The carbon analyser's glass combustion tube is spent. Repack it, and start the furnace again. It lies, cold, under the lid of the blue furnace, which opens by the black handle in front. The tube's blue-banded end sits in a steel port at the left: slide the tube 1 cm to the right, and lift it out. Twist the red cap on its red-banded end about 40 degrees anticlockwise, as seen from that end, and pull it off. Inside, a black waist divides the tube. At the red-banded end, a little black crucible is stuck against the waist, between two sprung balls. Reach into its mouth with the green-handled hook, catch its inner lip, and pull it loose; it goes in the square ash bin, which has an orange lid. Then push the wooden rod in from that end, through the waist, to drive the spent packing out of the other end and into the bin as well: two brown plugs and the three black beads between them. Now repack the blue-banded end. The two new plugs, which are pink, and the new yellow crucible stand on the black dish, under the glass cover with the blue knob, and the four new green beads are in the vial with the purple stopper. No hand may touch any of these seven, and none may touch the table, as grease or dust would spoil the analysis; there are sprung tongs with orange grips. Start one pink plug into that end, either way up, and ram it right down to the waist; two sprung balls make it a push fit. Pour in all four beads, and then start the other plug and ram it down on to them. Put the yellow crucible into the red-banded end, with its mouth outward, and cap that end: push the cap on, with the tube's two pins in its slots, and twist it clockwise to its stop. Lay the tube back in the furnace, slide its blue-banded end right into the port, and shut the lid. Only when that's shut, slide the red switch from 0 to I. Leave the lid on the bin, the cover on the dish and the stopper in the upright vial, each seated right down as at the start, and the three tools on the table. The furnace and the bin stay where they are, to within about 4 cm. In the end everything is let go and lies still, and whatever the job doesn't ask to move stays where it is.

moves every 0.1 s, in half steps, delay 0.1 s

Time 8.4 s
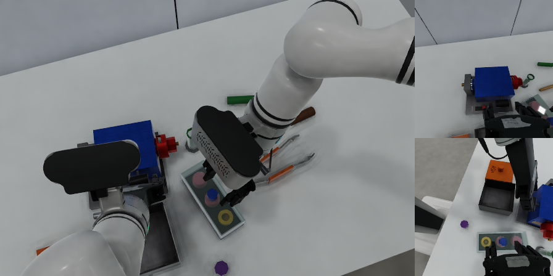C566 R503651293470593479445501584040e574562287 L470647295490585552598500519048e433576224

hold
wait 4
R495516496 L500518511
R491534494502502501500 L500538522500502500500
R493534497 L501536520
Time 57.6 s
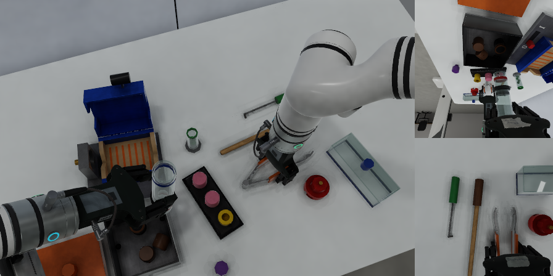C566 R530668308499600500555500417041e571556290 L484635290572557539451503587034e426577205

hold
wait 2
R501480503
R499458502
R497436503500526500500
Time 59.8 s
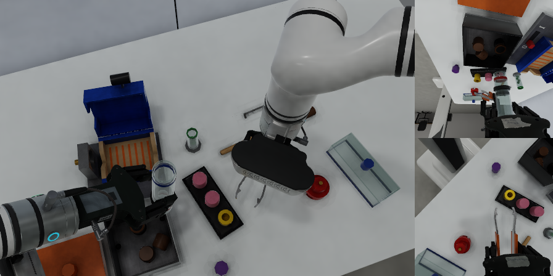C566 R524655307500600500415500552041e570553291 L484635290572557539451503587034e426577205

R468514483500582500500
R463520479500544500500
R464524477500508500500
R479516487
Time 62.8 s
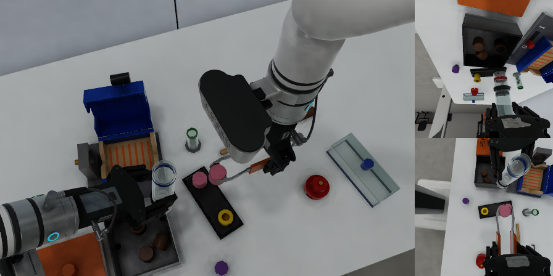C566 R520632302495600493460504591036e573543294 L484635290572557539451503587034e426577205

R435416480493516508490
R441442480493514506490
R456462486494508504490
R480482492
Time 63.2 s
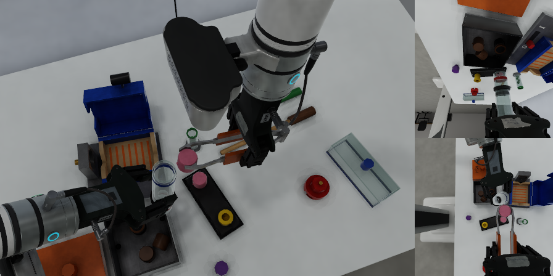C566 R510618298490599489469507595036e569536295 L484635290572557539451503587034e426577205

R491492496
hold
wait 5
R490500498
R483502495499500497490
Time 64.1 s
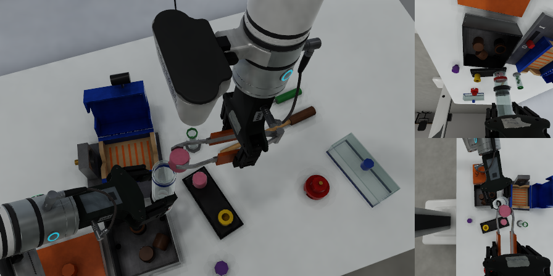C566 R508616298490599488470508595036e567535294 L484635290572557539451503587034e426577205

R477504493
R477504493
R486508497
R496512500
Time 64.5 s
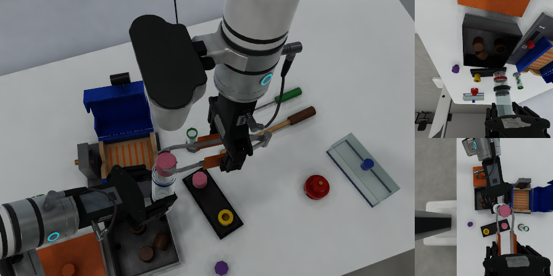C566 R503617296490599487470509595036e562535293 L484635290572557539451503587034e426577205

R499518502
R500522500
R500522500
R500520500
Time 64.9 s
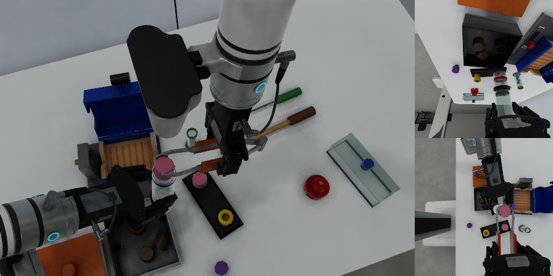C566 R503620296490599488470509595036e561537293 L484635290572557539451503587034e426577205

R500512500501500498514
R500506500501500498506
hold
hold
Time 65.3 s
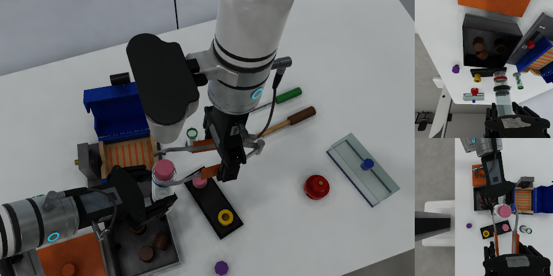C566 R502622296491599488470509595045e560538292 L484635290572557539451503587034e426577205

hold
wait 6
R505486504
R509472506
R543486517499498502495
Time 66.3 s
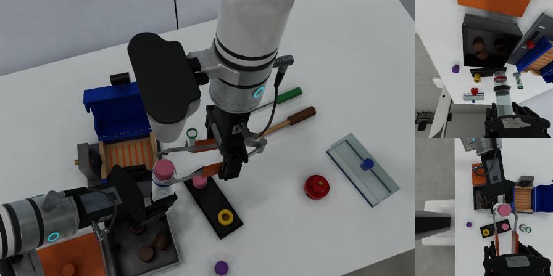C566 R503620296492599488470509595043e562537293 L484635290572557539451503587034e426577205

R578508525499498502495
R588548533503494497500
R575576533509486495500
R560596527510482496500
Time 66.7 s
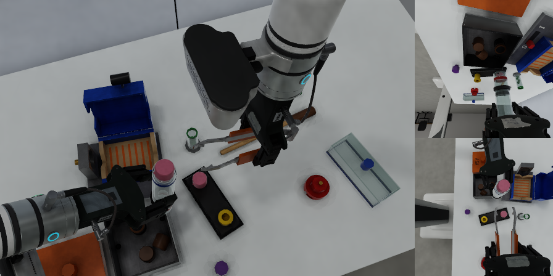C566 R517625302493599490466507594041e572539295 L484635290572557539451503587034e426577205

R551604523510478496500
R548606520509478493500 L503502503491496507490
R547606521509478493500 L505502504483492515490
R538600518507484494500 L508500507475490529490
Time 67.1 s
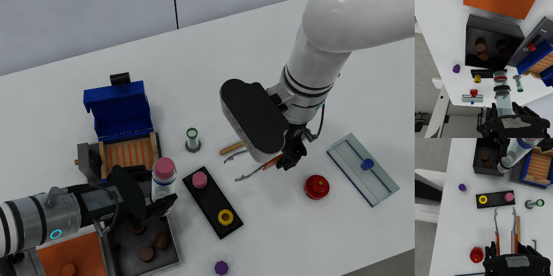C566 R527646308498600497451501587041e577549293 L484635290569561538447507585034e425575207

R532596513506488496500 L508504507465486540490
R516578504503494497500 L512500513467486545490
R507566499 L512500513467486545490
R499540497 L511498511477490536490
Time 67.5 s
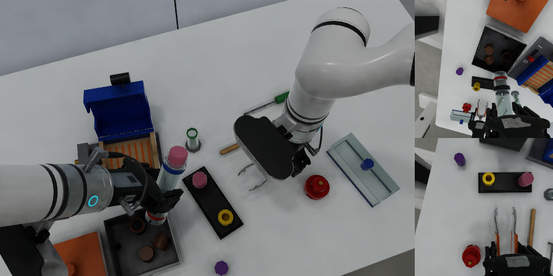C566 R532664310501600501444499583041e575558290 L485637291545585526432514572034e423565222

R503522499 L508498512485494526490
R500510500500500500520 L502502505492498514490
R500504500500500500520
R502502501500500500512
